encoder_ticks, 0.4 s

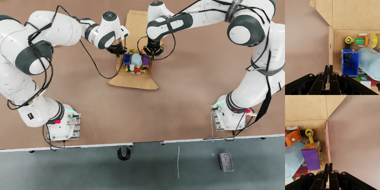R joints 28 28 21 -112 10 125 53, 330 -70 89, -36 4 -93, -20 -98 3, 5. L joints -63 15 16 -132 -6 144 -32, 366 157 93, -1 3 -100, -19 -98 -3, 6. Camera -255 16 1139, 31 0 -95, -6 -100 -1
2361,2370,2286,779,2160,3472,2653,5,1333,2220,2229,548,1980,3685,1684,6

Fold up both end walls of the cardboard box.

2376,2384,2274,801,2140,3463,2672,19,1314,2243,2238,575,2005,3683,1656,18
